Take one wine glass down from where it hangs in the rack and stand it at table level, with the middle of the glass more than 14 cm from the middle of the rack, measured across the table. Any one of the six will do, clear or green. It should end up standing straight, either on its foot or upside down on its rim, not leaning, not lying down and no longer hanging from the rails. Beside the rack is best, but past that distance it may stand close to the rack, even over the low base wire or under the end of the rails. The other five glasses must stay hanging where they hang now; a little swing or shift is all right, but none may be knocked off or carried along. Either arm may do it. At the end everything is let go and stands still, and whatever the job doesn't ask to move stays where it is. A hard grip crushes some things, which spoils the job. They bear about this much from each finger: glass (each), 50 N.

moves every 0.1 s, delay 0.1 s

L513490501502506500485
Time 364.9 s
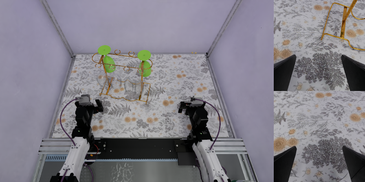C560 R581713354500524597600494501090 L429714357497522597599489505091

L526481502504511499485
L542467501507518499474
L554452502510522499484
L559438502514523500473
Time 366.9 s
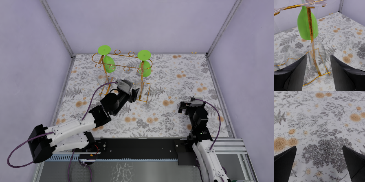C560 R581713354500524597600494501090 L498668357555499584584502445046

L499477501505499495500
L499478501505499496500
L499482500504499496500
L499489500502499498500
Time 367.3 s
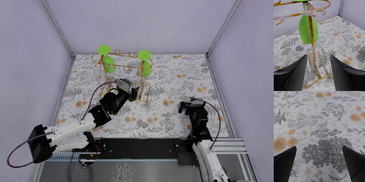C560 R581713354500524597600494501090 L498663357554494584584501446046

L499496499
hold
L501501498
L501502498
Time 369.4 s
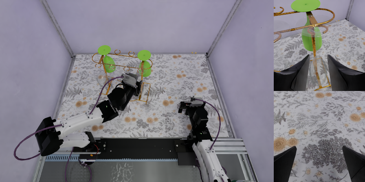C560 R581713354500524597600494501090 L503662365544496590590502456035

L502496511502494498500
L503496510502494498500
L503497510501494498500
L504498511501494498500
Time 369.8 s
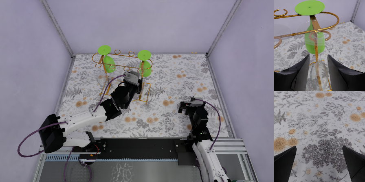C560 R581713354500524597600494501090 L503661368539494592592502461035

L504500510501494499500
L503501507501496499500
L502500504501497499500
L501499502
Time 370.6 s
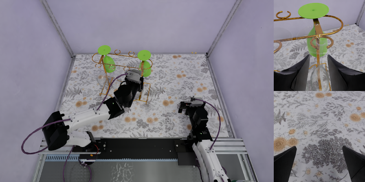C560 R581713354500524597600494501090 L504660370534494594594501466035

L502501501
hold
hold
hold
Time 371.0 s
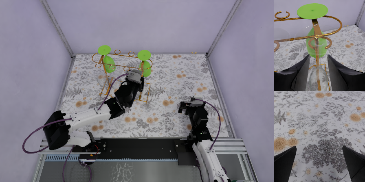C560 R581713354500524597600494501090 L504660370534493594594501466035

hold
hold
L500501500500500501492
L499501500500500501492
L500501500500500501484
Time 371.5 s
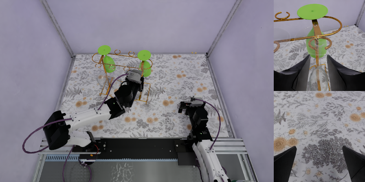C560 R581713354500524597600494501090 L504660370534493594594501466027

L500501500500500500484
L500501500500500500485
L500501500500500500489
L500501500500500500492
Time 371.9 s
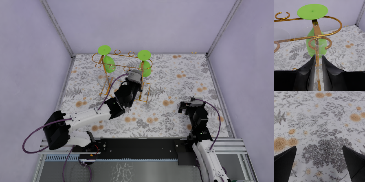C560 R581713354500524597600494501090 L504660370534493594594501466009

L500501500500500500493
L500501500500500500495
L500501500500500500495
L499498499
L499495498
L499492496500501500492
L498489494
L498486492
L497483491500502500492
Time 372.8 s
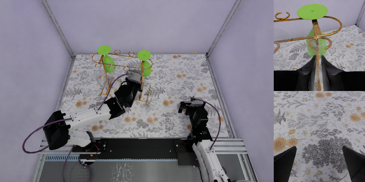C560 R581713354500524597600494501090 L504660370534493594594502466009

L497480490
L496479490
L496479490500502499492
L496481489
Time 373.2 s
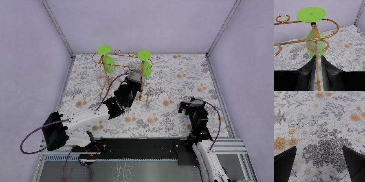C560 R581713354500524597600494501090 L505657368535493593594502465009

L495483488500502499492
L495485486500503499492
L495487488
L495489488
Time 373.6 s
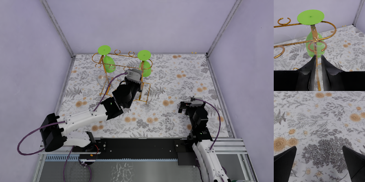C560 R581713354500524597600494501090 L504654366536493593593502464009

L496492488500503499492
L496494487500503500492
L495495486500503500492
L495497489
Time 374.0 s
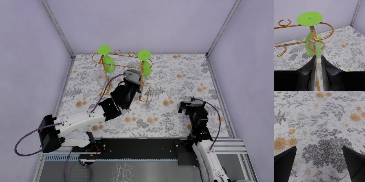C560 R581713354500524597600494501090 L504652363538492592592501462009

L496501492
L497505495
L497506496
L497506496
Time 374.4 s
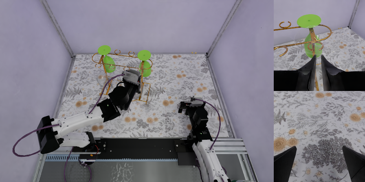C560 R581713354500524597600494501090 L503651362539491592592500461009

L497506496
L497505497
L498503497
hold
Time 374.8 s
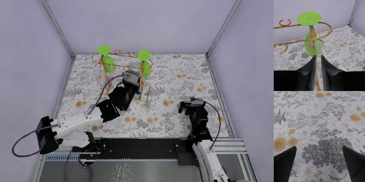C560 R581713354500524597600494501090 L503652361539493592592501461009

hold
hold
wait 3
L497501486
L493502472501500499492
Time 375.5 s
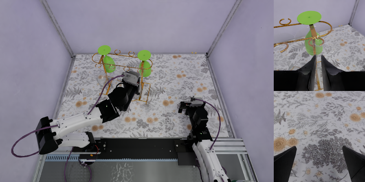C560 R581713354500524597600494501090 L503653360540493592592502460009

L492502472
L486509477502498498492
L481519485502496498492
L481528486502496498492
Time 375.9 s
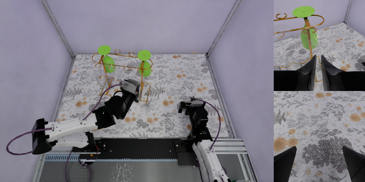C560 R581713354500524597600494501090 L500657351542493590591503458009

L486530491503497497492
L488527497504498495492
L490526503504498494492
L492528504503498493492
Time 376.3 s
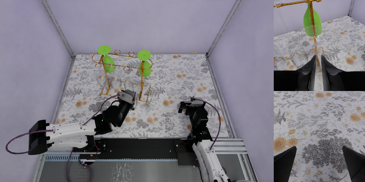C560 R581713354500524597600494501090 L496672347542494591591507458009

L494526505504498492492
L497522505504499492492
L498522506503499493492
L498515506503499492492
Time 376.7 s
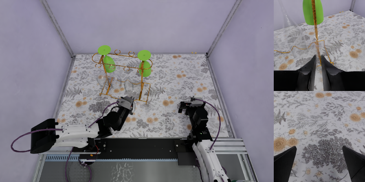C560 R581713354500524597600494501090 L494684347542493591591507459009

L498511506503499492492
L499508505503499493492
L500505505503499493492
L500502505503499494492
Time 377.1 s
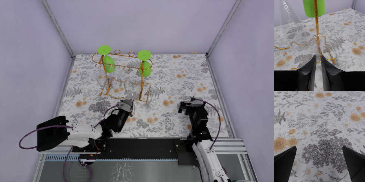C560 R581713354500524597600494501090 L494691347541492591591505459009

L500501505503499494492
L499501504502499495492
L499500504502499496492
L499501504502499496492
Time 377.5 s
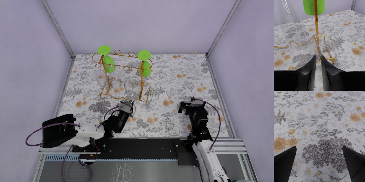C560 R581713354500524597600494501090 L494693348541490591591504459009

L499503504501499497492
L499505504
L498501504
L498501504
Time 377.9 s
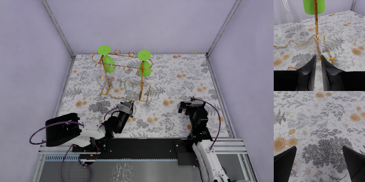C560 R581713354500524597600494501090 L494694348541489591591502459009

L499501504
L499501504
L499501504
L499501504
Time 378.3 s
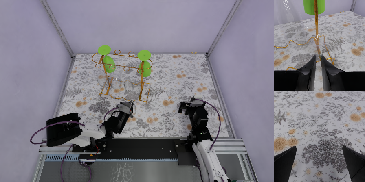C560 R581713354500524597600494501090 L494694348541488591591502459009

L499501503
L499501502
L500501501
hold
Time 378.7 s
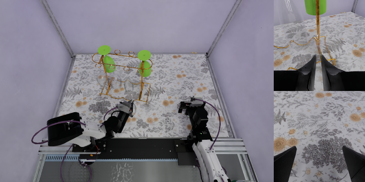C560 R581713354500524597600494501090 L493694349539488591592502461009

hold
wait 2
L501500500500501500537
L501500500500501500537
L501500500500501500532
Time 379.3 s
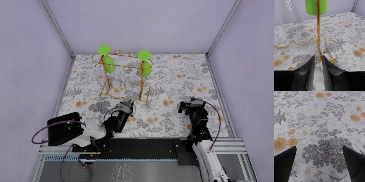C560 R581713354500524597600494501090 L493694349540488591592502460043

hold
L497501492500500500511
L493501485500500500511
L489500476500500500517
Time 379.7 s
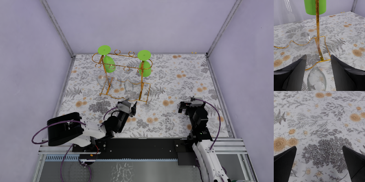C560 R581713354500524597600494501090 L493695348541489591591503459055

L487494473501499498510
L485492475501497498507
L485495481501495499500
L487497489500495500500
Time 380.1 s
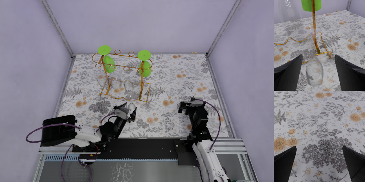C560 R581713354500524597600494501090 L491695339544488589590501456064

L488497492500495500511
L488496493500496500511
L490498491501497501508
L491500490501497501500
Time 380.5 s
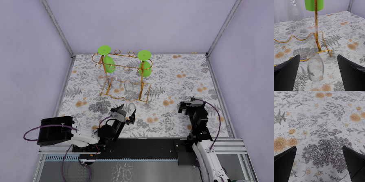C560 R581713354500524597600494501090 L489694336542487590591500458075

L492500491500497502500
L492499491500497501500
L492498493500497501500
L493500495500497501500
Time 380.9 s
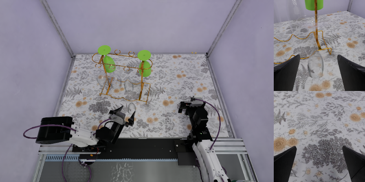C560 R581713354500524597600494501090 L488694334542487590591501458075

L494500498500497501500
L495499499
L496500499
L497500498
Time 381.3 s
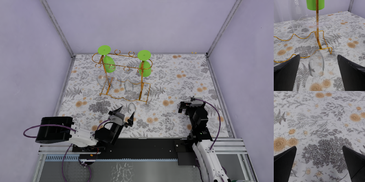C560 R581713354500524597600494501090 L487694334540487591591500460075

L498500498
hold
hold
hold
